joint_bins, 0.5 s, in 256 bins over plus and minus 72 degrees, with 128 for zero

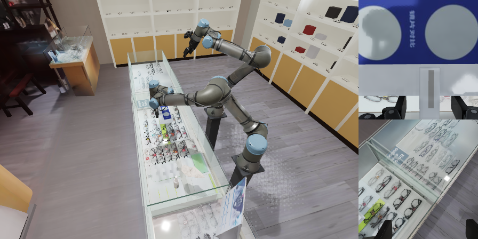R joints -125 -55 -111 -78 84 14, 186 -611 412, 30 -37 -88, -77 -63 0, 88. L joints -130 -140 -60 -68 90 -220, 528 -334 36, 0 0 -100, 0 100 0, 59. Camera 623 820 1023, -18 -71 -67, -97 25 0

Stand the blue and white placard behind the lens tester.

128 128 128 128 128 128 255 130 139 135 110 128 129 170
